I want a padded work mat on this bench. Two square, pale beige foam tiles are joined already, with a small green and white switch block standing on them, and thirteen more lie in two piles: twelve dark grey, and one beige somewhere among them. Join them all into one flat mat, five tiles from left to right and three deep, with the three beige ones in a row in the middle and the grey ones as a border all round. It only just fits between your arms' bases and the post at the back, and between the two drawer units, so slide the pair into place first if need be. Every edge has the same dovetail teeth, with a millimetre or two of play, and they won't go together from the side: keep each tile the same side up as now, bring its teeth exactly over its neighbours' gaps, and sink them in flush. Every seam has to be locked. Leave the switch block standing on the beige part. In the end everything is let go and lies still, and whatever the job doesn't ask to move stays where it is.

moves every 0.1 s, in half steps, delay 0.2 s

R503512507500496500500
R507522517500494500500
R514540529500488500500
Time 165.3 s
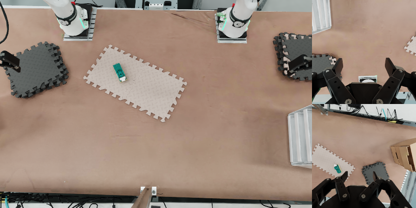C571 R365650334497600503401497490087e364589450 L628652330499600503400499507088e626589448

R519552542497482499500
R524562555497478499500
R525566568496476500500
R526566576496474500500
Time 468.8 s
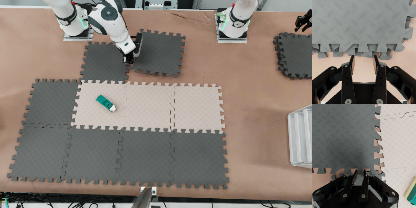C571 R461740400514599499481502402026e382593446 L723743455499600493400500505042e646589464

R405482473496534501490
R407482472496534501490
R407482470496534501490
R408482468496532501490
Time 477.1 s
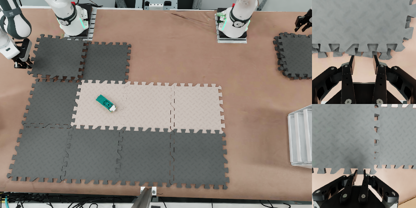C571 R313742395500600498497498400026e354588460 L723743455499600493400500505042e646589464

R500520500
R499522498
R497524497
R494526496
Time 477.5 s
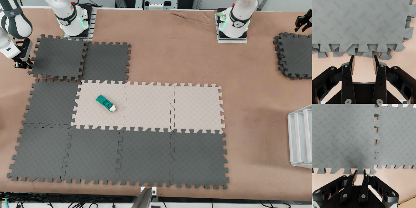C571 R313742395500600498497498400026e354588460 L723743455499600493400500505042e646589464

R493528494499502498490
R493528492
R491530493
R493530492
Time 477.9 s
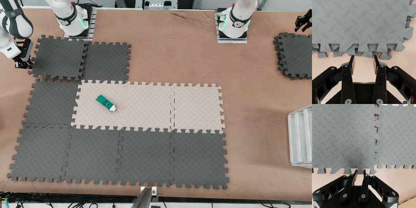C571 R313743395499600497496497400026e354588459 L723743455499600493400500505042e646589464

R493530492
R492530490
R492528490501500497490
R491528488
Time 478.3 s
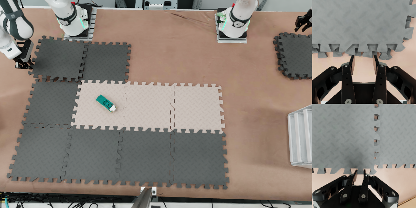C571 R312745395499600496495496400026e353588457 L723743455499600493400500505042e646589464

R490528487
R488528485500500500490
R488530485
R487530484500502500490
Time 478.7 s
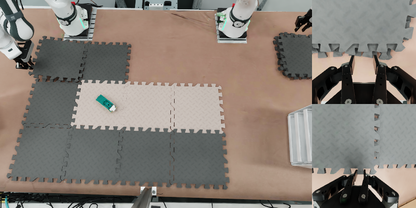C571 R312746395500600496494496400026e353589456 L723743455499600493400500505042e646589464

R487530484
R490530485
R490528487501500497490
R492526486499498498490
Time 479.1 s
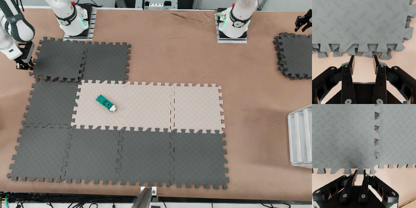C571 R312748395499600495494495400026e352589454 L723743455499600493400500505042e646589464

R492526486
R493526488500496500490
R493526492
R493526494
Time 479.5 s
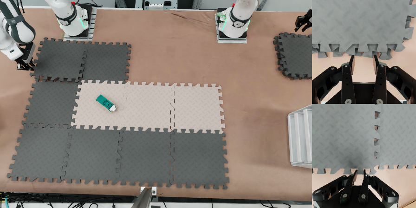C571 R312749395500600495494495400026e352590452 L723743455499600493400500505042e646589464

R494526496502496499490
R495526498
R495528498502494499490
R496528500
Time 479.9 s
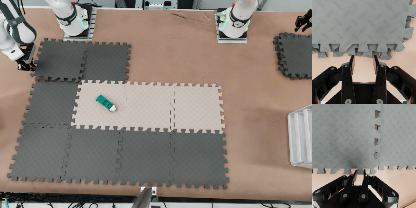C571 R312750395499600494495494400026e352590451 L723743455499600493400500505042e646589464

R496528500
R494526500
R491526499501498502490
R488524498
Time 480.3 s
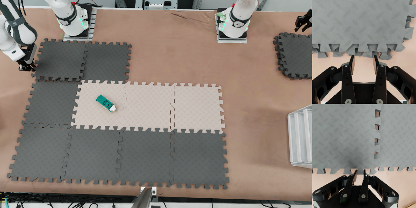C571 R313750394499600494497494400026e352590450 L723743455499600493400500505042e646589464

R487524499501500504490
R487524499
R489522500
R491520499
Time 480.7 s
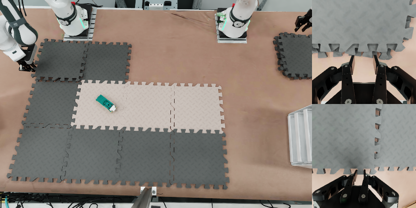C571 R312751394498600494497494400026e351591449 L723743455499600493400500505042e646589464

R491520499
R491520499
R491518499
R493514498
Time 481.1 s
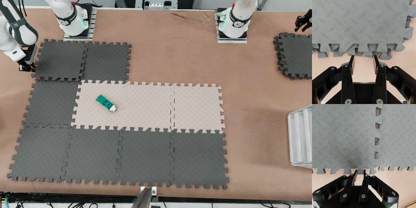C571 R312752394498600494497494400026e351591448 L723743455499600493400500505042e646589464

R494508496
R497502493
R497498493
R500496496
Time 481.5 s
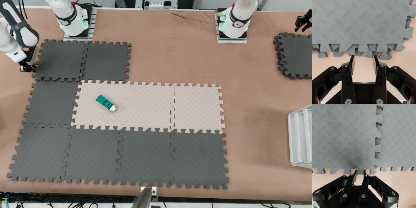C571 R311754395497600495497495400026e350592446 L723743455499600493400500505042e646589464

R501496497
R503496501
R503496501
R503496501
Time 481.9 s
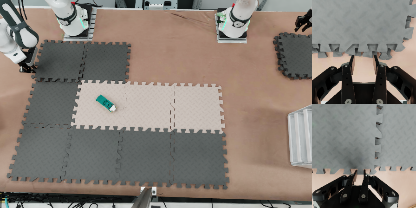C571 R311754394497600495497495400026e350592445 L723743455499600493400500505042e646589464

R503496501
R503496503
R503496503
R503496501
R503496501
R501500504
R502502506502500499490
R501504508
R502508510504500499490
R500510511
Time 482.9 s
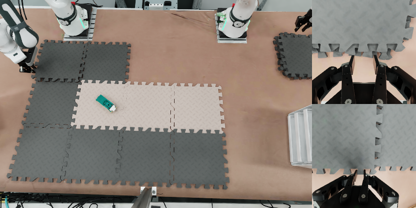C571 R311754394497600495497495400026e350592445 L723743455499600493400500505042e646589464

R501512513506500498490
R500514511
R499516509
R498514505
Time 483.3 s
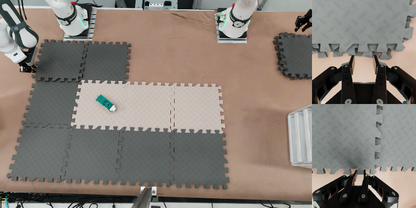C571 R311754395498600496496496400026e350592445 L723743455499600493400500505042e646589464

R498514505
R498514505504498500514
R498514505504498500509
R498514505504498500509
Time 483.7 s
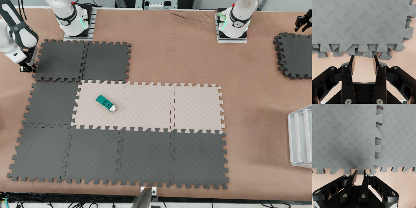C571 R311755395498600496496496400026e350592445 L723743455499600493400500505042e646589464

R495512504
R494510500
R493506498
R494502496
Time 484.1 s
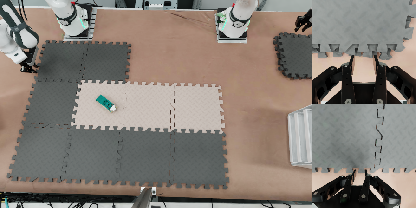C571 R312756396499600497497497400034e349593444 L723743455499600493400500505042e646589464

R499500496
hold
hold
hold
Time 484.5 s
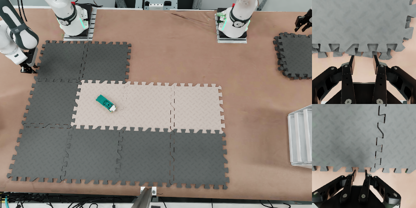C571 R311757396498600498498498400035e349594442 L723743455499600493400500505042e646589464

hold
R498506501
R494512500
R494512500
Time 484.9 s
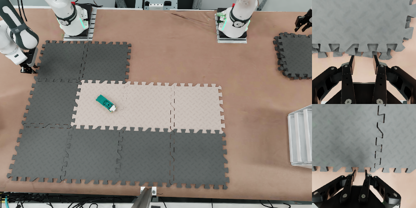C571 R311757396498600498497498400034e349594442 L723743455499600493400500505042e646589464

R494512500
R499510498
R503506497
R507504497
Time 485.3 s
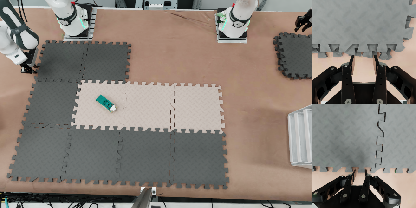C571 R310758396498600499497499400035e348594442 L723743455499600493400500505042e646589464

R509504496
R512504497
R514502499
R516502498
